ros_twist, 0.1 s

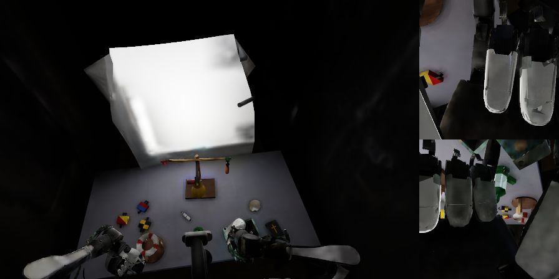R 176 -169 170, -45 19 -87, -89 -19 42, 63, tips 42 112 68, 44 24 76, 27 72 3, 40 72 -13, 54 69 -27. L 169 284 94, -2 -69 -72, -20 71 -68, 38, tips 30 -95 68, 27 -31 71, 28 -67 7, 43 -64 -4, 59 -60 -15. Camera -71 -33 1175, 65 -4 -76, -9 -100 -3

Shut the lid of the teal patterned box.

right_twist: {linear: {x: -0.003, y: 0.004, z: -0.012}, angular: {x: -0.10, y: 0.05, z: 0.15}}
right_gripper: {position: 0.067}
right_thumb: {thumb_x: 0.000, thumb_y: 0.000, thumb_z: 0.000}
right_index: {index_x: 0.000, index_y: 0.000, index_z: 0.000}
right_middle: {middle_x: 0.000, middle_y: 0.000, middle_z: 0.000}
right_ring: {ring_x: 0.000, ring_y: 0.000, ring_z: 0.000}
right_little: {little_x: 0.000, little_y: 0.000, little_z: 0.000}
left_twist: {linear: {x: -0.012, y: -0.022, z: -0.001}, angular: {x: -0.09, y: 0.15, z: 0.25}}
left_gripper: {position: 0.044}
left_thumb: {thumb_x: 0.000, thumb_y: 0.000, thumb_z: 0.000}
left_index: {index_x: 0.000, index_y: 0.000, index_z: 0.000}
left_middle: {middle_x: 0.000, middle_y: 0.000, middle_z: 0.000}
left_ring: {ring_x: 0.000, ring_y: 0.000, ring_z: 0.000}
left_little: {little_x: 0.000, little_y: 0.000, little_z: 0.000}
